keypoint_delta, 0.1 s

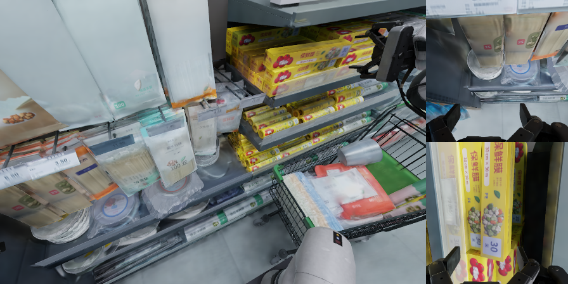R 455 232 606, -35 34 87, -13 -94 32, 84. L -514 449 80, -20 86 46, 92 0 39, 89. Camera 856, -1 74 68, 100 1 0

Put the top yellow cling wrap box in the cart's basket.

R500498500502505500501496502
